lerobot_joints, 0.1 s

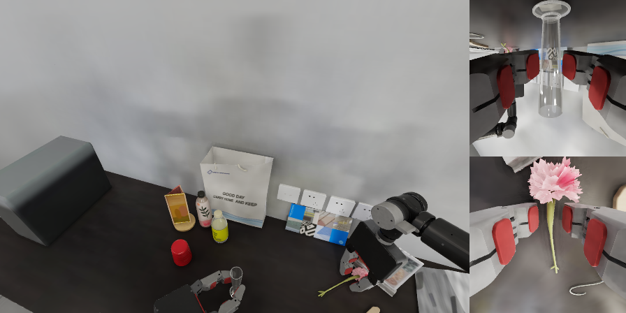R joints -58 78 -129 59 32 -80 -81, 438 -421 19, -1 6 -100, -97 -24 0, 41. L joints -97 -105 81 -27 -101 52 -28, 405 -11 68, 56 -80 -22, 82 57 3, 29. Torso joints 178. Base. Camera 73 0 874, 79 0 -62, 0 -100 0
{"right_j1.pos": -58.0, "right_j2.pos": 77.5, "right_j3.pos": -128.8, "right_j4.pos": 59.5, "right_j5.pos": 32.3, "right_j6.pos": -79.5, "right_j7.pos": -81.1, "right_grip.pos": 39, "left_j1.pos": -97.0, "left_j2.pos": -105.0, "left_j3.pos": 81.4, "left_j4.pos": -27.1, "left_j5.pos": -101.4, "left_j6.pos": 51.5, "left_j7.pos": -27.6, "left_grip.pos": 28, "t1.pos": 177.8, "forward.pos": 0.0, "left.pos": 0.0, "turn_left.pos": 0.0}

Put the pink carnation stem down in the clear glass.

{"right_j1.pos": -58.0, "right_j2.pos": 77.6, "right_j3.pos": -128.8, "right_j4.pos": 59.1, "right_j5.pos": 32.3, "right_j6.pos": -79.2, "right_j7.pos": -81.2, "right_grip.pos": 37, "left_j1.pos": -97.0, "left_j2.pos": -105.0, "left_j3.pos": 81.4, "left_j4.pos": -27.1, "left_j5.pos": -101.4, "left_j6.pos": 51.5, "left_j7.pos": -27.6, "left_grip.pos": 27, "t1.pos": 177.8, "forward.pos": -0.1, "left.pos": 0.0, "turn_left.pos": 0.0}
